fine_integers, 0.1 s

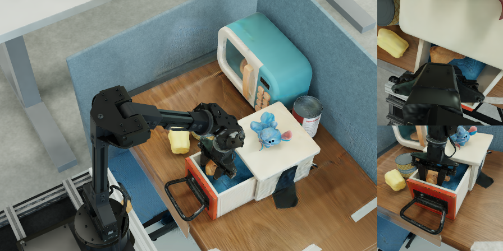R 252 20 67, -17 20 -97, 30 -92 -24, 27. Camera -142 -598 1175, 29 53 -80, 87 -48 0
25151,1975,6713,-28708,-4766,2009,2694

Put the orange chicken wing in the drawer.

25161,2190,6711,-28775,-4645,1909,4194
